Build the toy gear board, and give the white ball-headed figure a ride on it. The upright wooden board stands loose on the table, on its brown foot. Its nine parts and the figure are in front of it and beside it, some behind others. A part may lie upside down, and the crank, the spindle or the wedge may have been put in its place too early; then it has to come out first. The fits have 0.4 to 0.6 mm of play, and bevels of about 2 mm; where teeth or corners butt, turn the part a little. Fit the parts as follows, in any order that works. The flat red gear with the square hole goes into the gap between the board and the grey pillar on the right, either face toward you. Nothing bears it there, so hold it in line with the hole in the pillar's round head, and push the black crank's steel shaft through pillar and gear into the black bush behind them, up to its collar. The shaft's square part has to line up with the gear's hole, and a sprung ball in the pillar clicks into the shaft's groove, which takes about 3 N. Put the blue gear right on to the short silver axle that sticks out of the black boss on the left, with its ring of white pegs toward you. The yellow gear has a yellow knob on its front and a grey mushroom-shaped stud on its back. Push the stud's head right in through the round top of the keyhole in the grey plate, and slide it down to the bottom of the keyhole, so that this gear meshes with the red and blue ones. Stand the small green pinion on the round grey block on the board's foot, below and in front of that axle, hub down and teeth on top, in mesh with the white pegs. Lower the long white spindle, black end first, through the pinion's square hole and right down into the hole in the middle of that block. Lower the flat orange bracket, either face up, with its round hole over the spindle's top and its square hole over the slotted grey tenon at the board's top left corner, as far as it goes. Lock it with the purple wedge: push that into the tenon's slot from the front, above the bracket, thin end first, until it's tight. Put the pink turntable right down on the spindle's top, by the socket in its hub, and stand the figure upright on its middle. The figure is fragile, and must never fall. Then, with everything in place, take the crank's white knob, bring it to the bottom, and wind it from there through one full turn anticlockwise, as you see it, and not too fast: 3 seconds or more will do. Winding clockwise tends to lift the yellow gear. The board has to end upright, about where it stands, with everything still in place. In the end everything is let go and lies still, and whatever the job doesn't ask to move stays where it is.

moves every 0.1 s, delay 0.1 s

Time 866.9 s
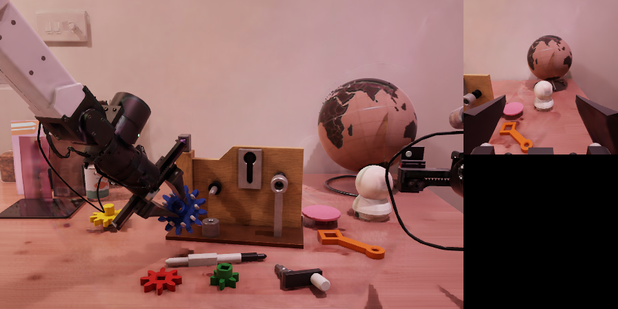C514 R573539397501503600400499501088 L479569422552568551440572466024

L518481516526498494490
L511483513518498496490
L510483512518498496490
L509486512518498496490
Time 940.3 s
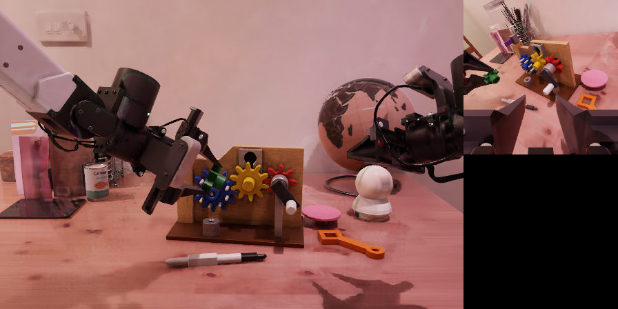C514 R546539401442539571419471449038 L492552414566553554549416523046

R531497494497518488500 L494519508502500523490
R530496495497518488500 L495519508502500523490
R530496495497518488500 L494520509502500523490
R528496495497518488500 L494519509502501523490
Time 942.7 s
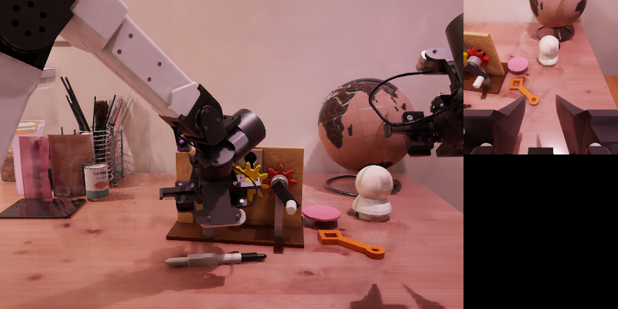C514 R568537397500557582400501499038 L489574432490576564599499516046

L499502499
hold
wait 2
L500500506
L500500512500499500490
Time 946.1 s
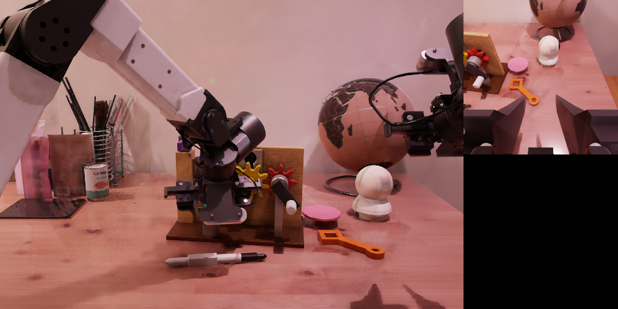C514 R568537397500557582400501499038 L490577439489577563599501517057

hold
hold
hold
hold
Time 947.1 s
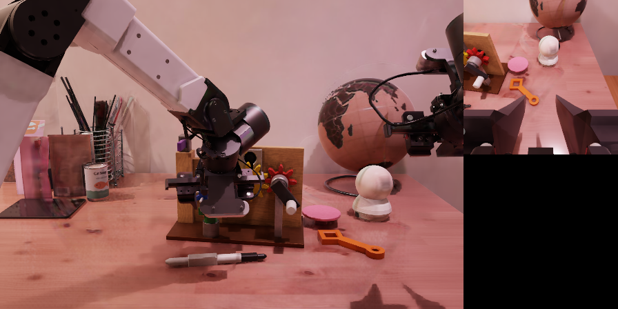C514 R568537397500557582400501499038 L491571436489576564599501516058

L497499489488489485500
L498500489488488483500
L499501488488488482500
L499501488488488482500
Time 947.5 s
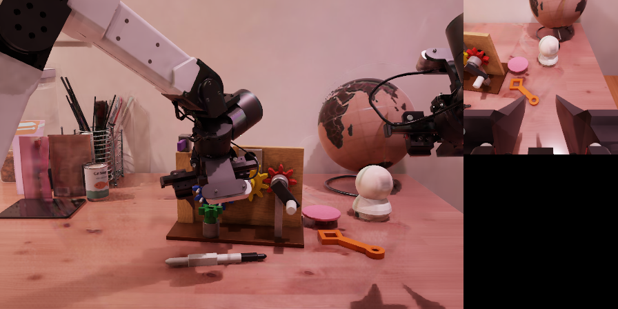C514 R568537397500557582400501499038 L490569432494585552595488530058

L498502489488488482495
L498503489487488482495
L498505488487489482495
L499505487487489482500
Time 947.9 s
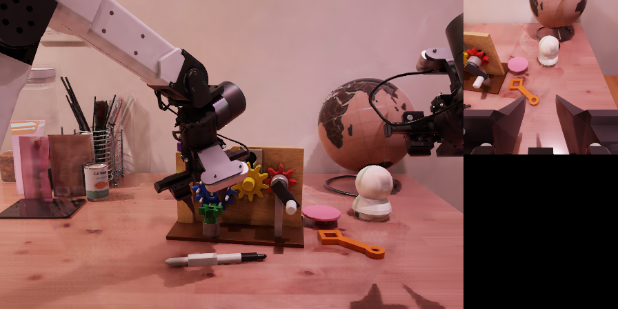C514 R568537397500557582400501499038 L488570429505592540585475546054

L499505488487489482500
L500504489487488482500
L500504489488488482500
L501504489488488481500
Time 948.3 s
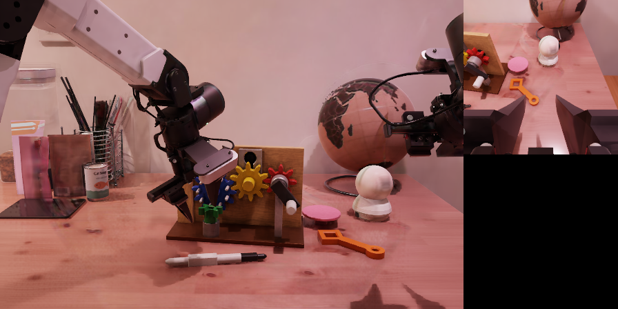C514 R568537397500557582400501499038 L487571425519594527572468562052

L501504490488488481495
L501503490488488481495
L501503490488489481500
L501503491488489481500
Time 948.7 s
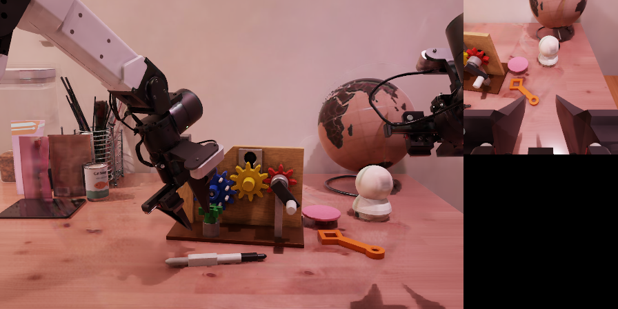C514 R568537397500557582400501499038 L485574422534592517555465576048

L501503491488489481500
L502502491488489480500
L502502491488488480495
L502501492488488481495
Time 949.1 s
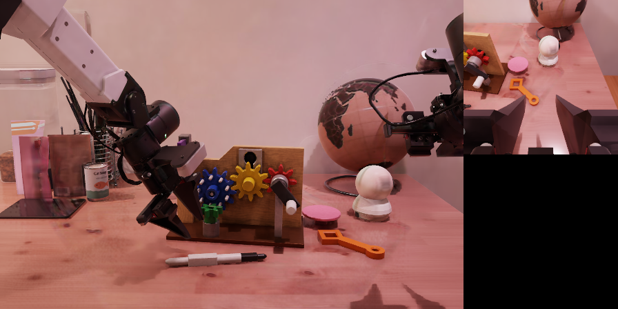C514 R568537397500557582400501499038 L484576419550586510536468588046

L502502493488489481500
L502502493489489481500
L502502493489489480500
L503502494488489480500
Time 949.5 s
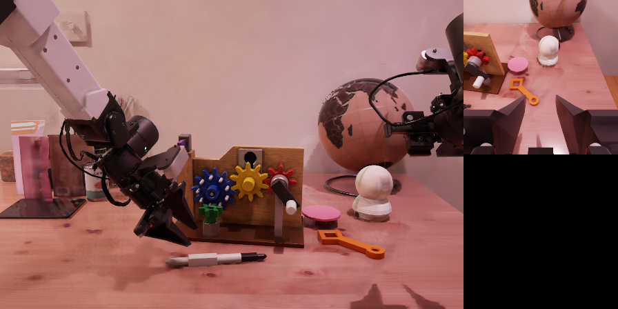C514 R568537397500557582400501499038 L483579416565575507516477596043

L503501496489490481500
L503502496490491483500
L503500497492493487500
L503500498493493487500
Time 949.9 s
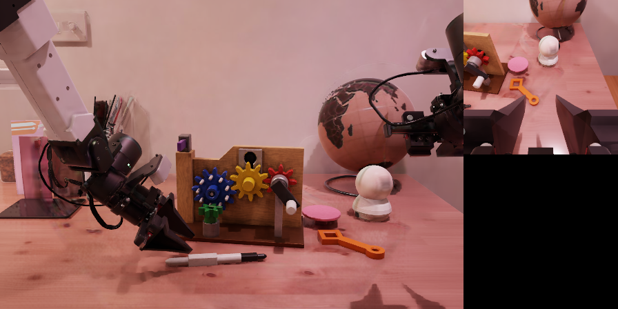C514 R568537397500557582400501499038 L483581414577563508500488599043

L503501498493493487500
L503503498492493487500
L503499499495496491500
L502496499498499494500
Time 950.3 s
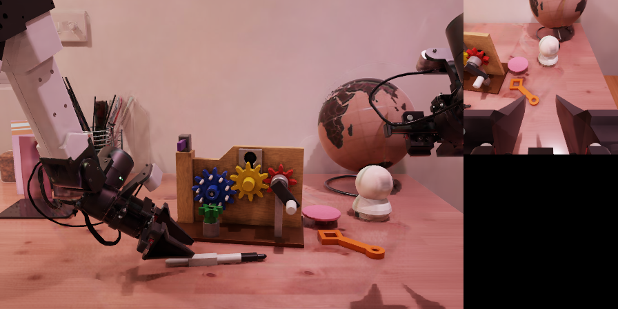C514 R568537397500557582400501499038 L483583414583554510489497599043

L502496499500500496500
L501497498
L501498497
L501498497
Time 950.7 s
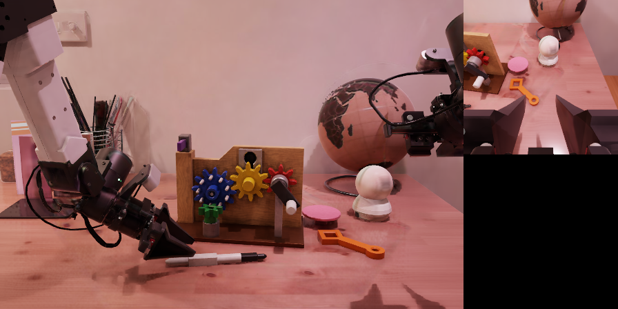C514 R568537397500557582400501499038 L483583414585552511488498599043

L500498498
L500498500
hold
hold
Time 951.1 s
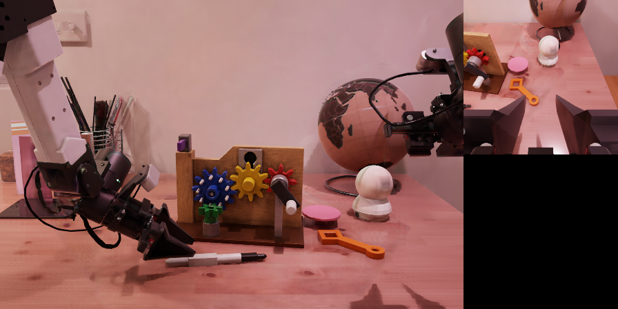C514 R568537397500557582400501499038 L484582414586551510489499599043

hold
L502505500
L504509500
L504511500499500500500
L504510500
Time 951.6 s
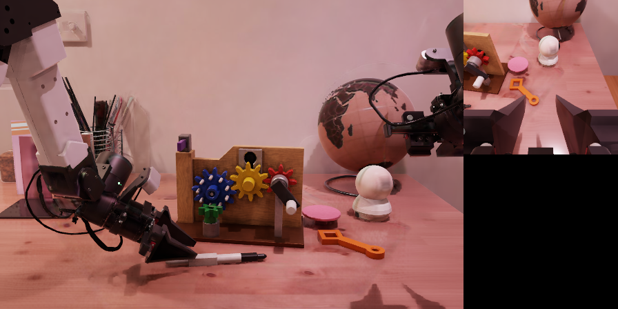C514 R568537397500557582400501499038 L484584414586550510489499599043

L502507501
L502506501
L502507501
L503509501
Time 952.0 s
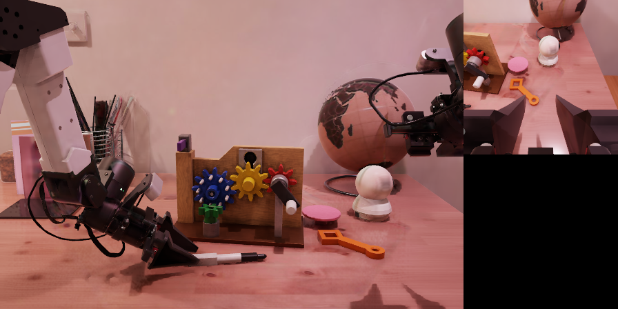C514 R568537397500557582400501499038 L485586414586550510489500599043

L503508501
L501505502
L500502502
L500502502500499501460
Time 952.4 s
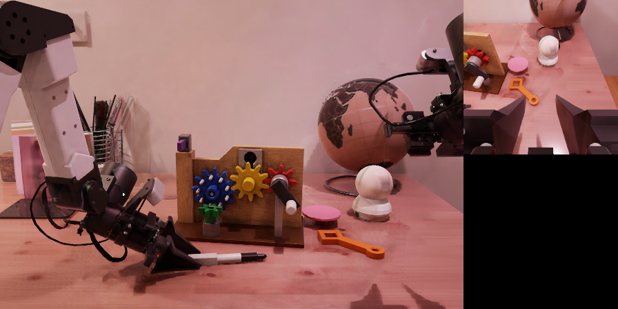C514 R568537397500557582400501499038 L486588413586550510489500599043

L500502502500499501460
L500502502500499501472
L500502501500500501485
L500502501500500501485
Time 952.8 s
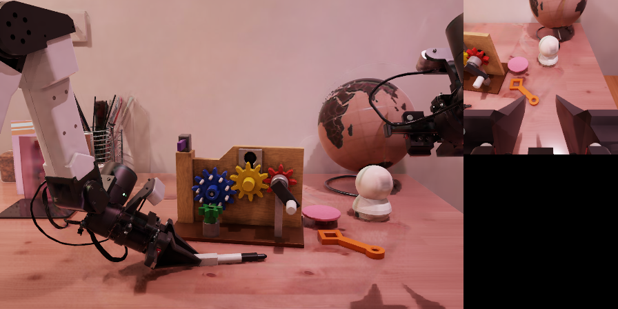C514 R568537397500557582400501499038 L486588414586550510489500599016

L499502500500500501485
L499502500
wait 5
L499492500502501502490
L499483500503504504490
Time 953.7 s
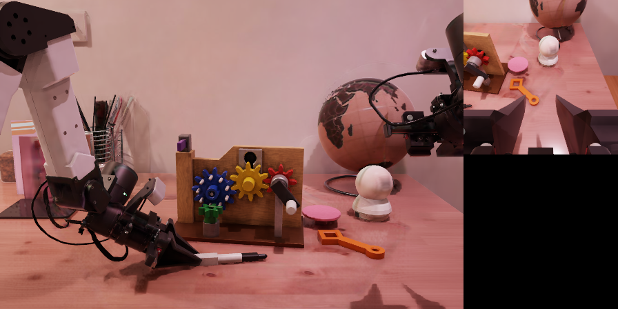C514 R568537397500557582400501499038 L486588414586550510489499599016

L501478500508509506490
L503476500512514507490
L503478500513516509490
L502478500514516509490
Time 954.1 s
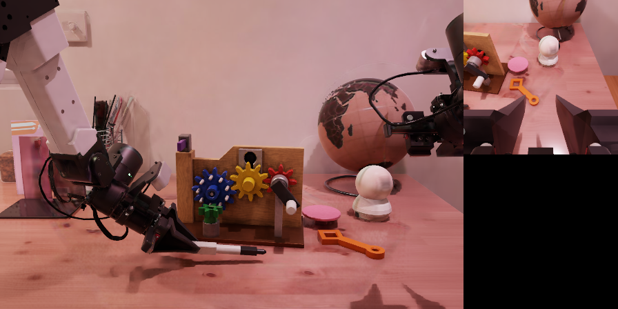C514 R568537397500557582400501499038 L486582415581559507500489599016

L502478500514516509490
L503478501513516509490
L503478502513516509490
L503479502513516509490
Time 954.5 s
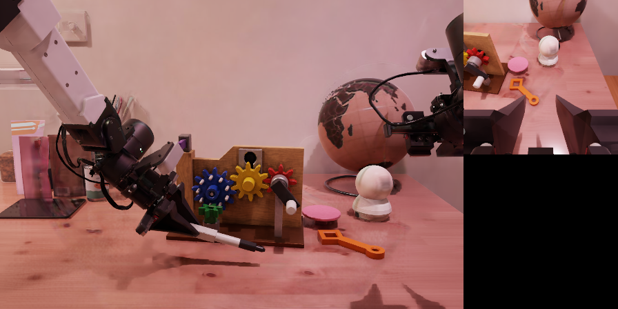C514 R568537397500557582400501499038 L486575416573569503521474594016

L503479502514516509490
L503478503514516509490
L503477503513516509490
L503478504513516509490
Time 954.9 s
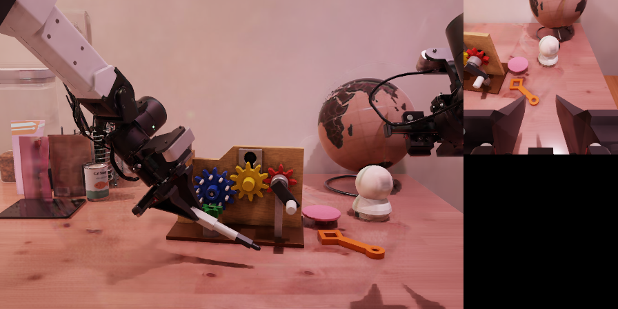C514 R568537397500557582400501499038 L486569418563578502543463582016

L504479503513516509490
L504479504513516509490
L504479504513516508490
L503480505513516508490
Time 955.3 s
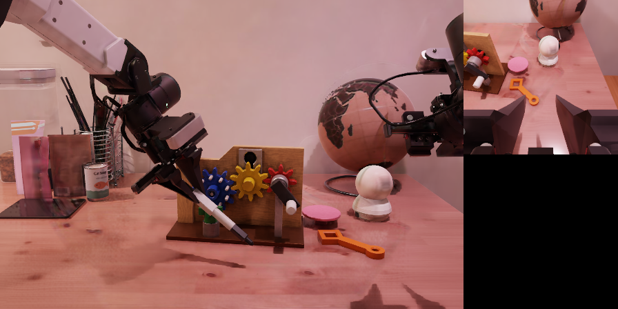C514 R568537397500557582400501499038 L487562420552585506563457565016

L503481505512516509490
L503481505512516509490
L503482505512515509490
L503483505513515509490
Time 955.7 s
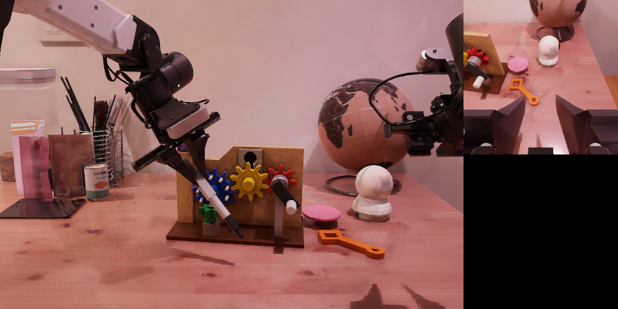C514 R568537397500557582400501499038 L487556423542590511580458544016

L504483506513515509490
L504483507513516509490
L504483507513516510490
L504483507513515510490
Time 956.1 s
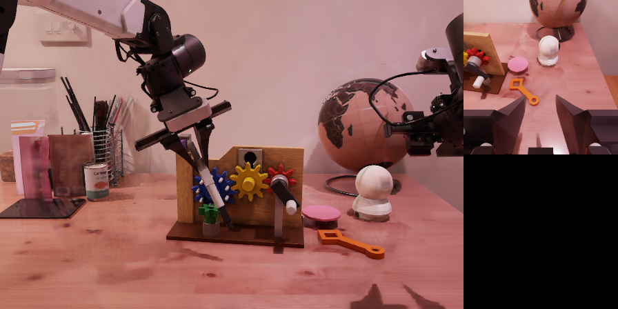C514 R568537397500557582400501499038 L488550426532593520591464520016

L504484508513515509490
L504485509512515509490
L504486509513516509490
L504487509513516510490
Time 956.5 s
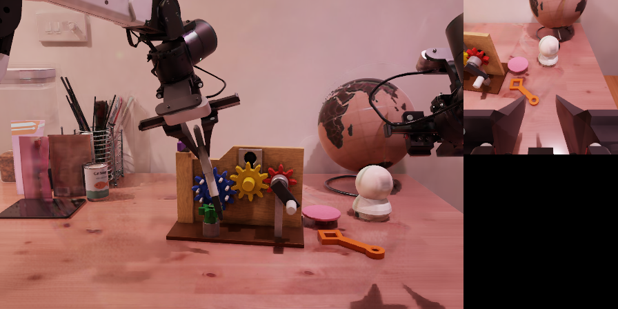C514 R568537397500557582400501499038 L488546429523592530597476498016

L504487511513516510490
L505486513514515509490
L505491511512513507490
L505494510510511505490
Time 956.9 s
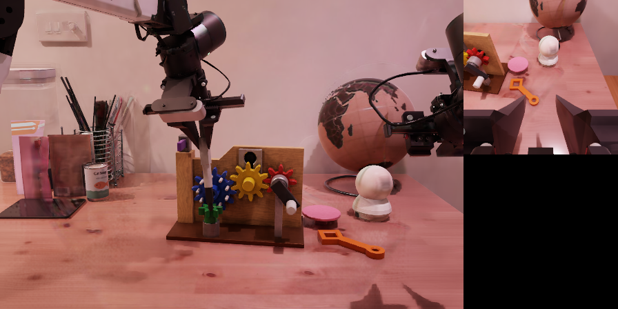C514 R568537397500557582400501499038 L488543432517590540597492477016

L504496509508510504490
L504495508507508504490
L504495505505505501490
L504497502502503499490
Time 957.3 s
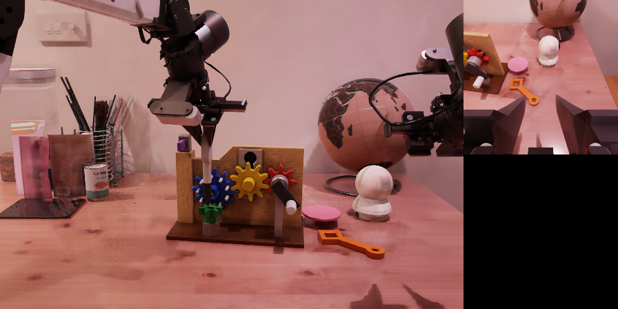C514 R568537397500557582400501499038 L489542435516587546594501467016

L503497501
L503496500
L503496501
L503497500
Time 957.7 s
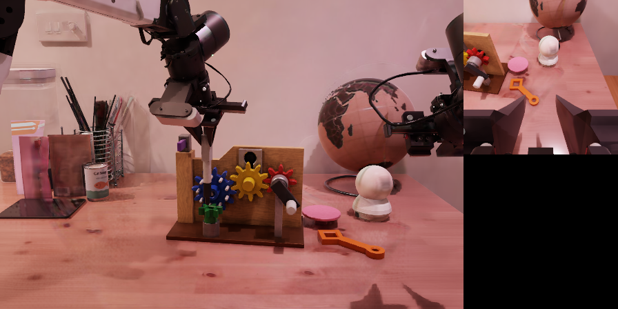C514 R568537397500557582400501499038 L489542436516587547594502465016

L503497501
L503497500
L501498500
L501498500
hold
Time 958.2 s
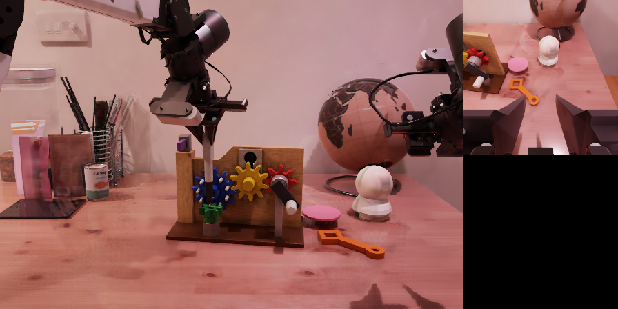C514 R568537397500557582400501499038 L489542436517587547594500465016

hold
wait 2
L501503505500501501490
L502507509500503502490
L501513507499505502490
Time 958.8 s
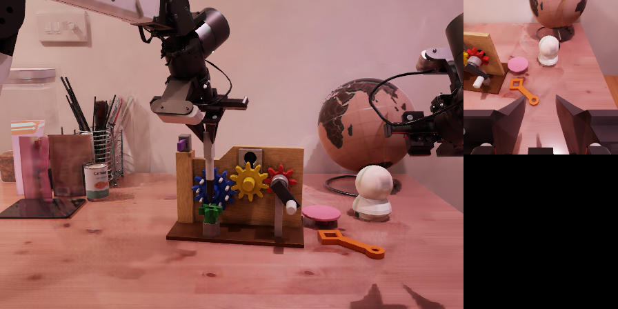C514 R568537397500557582400501499038 L490541437518586548593501464016

L500516503499506501490
L500515501499502500490
L500514500499497501490
L499512500500493501490
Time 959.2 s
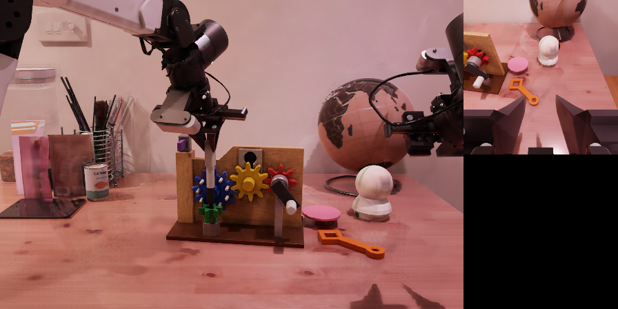C514 R568537397500557582400501499038 L490546438519587546592501460016

L499513499499492501490
L498512500499498501490
L498512501500506501490
L498512501500503501490
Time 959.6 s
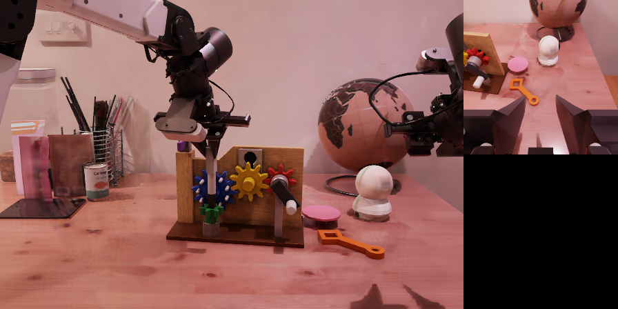C514 R568537397500557582400501499038 L491549438517587547593501464016

L499510501500496501490
L500509500500496501490
L499512500499499501490
L498509500
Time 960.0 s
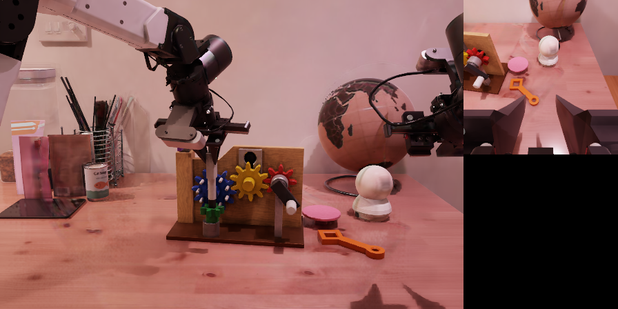C514 R568537397500557582400501499038 L491552438517587547593501464016

L498509500
L499511499499502501490
L499511499
L499508499
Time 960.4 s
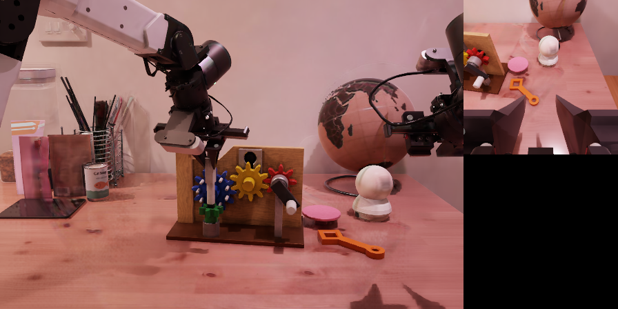C514 R568537397500557582400501499038 L490554438517587547593501464016

L499505499
L499504499
L499504499
L499504499
L499504499
L499503499
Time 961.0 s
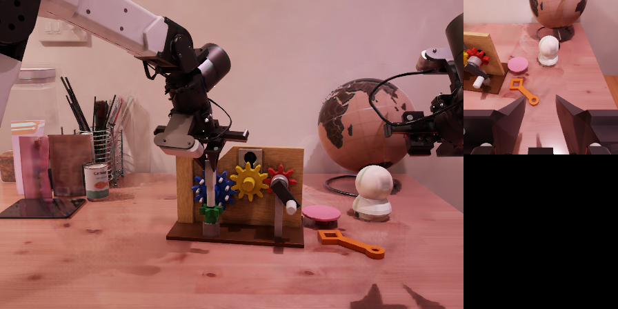C514 R568537397500557582400501499038 L490555438517587546593501463016

L499502499
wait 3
L499501500500500500514
L499501500500500500514
L500500500500500500512
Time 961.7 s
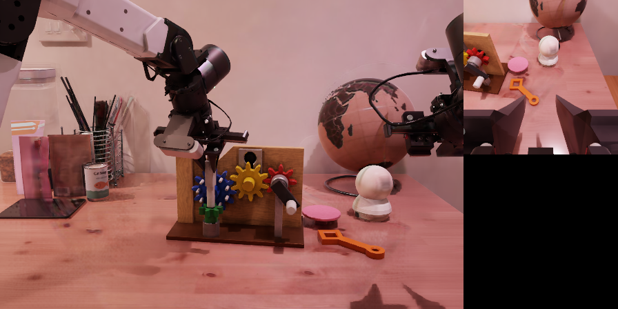C514 R568537397500557582400501499038 L490556438517587546593501463022

L501498501
L501498501
L501498501
L501498501
L501498501
L501498501
hold
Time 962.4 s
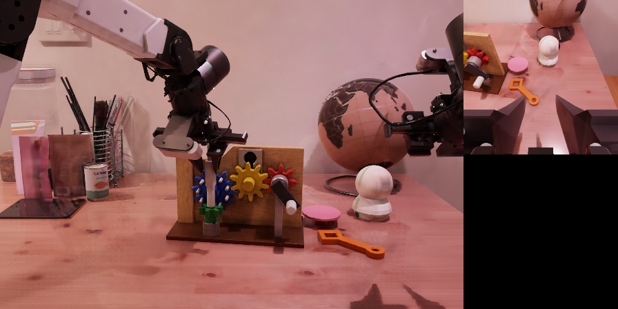C514 R568537397500557582400501499038 L490556438517587546593501463029

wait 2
L498489494
L496477487
L494472485499499494500
L492475487497499489500
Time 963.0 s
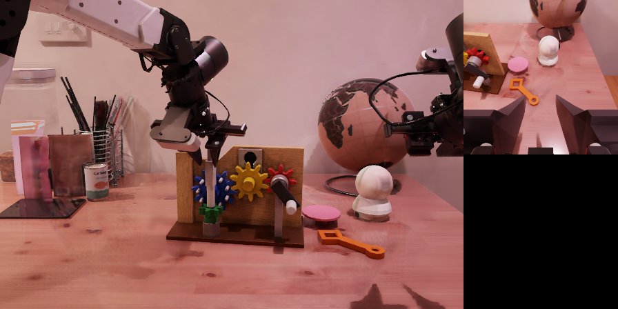C514 R568537397500557582400501499038 L489550436519587546593500462029

L489485491495498484500
L488491494494497482500
L489494498494497480500
L490494500495498479500
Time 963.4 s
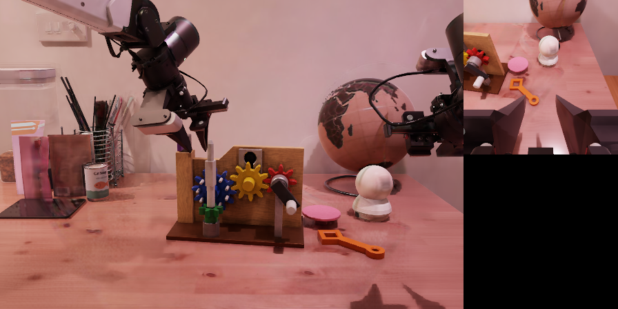C514 R568537397500557582400501499038 L485544433534584542592480466029

L489495501496498479506
L490496502496498479506
L490497503495498478505
L490498504495498478500
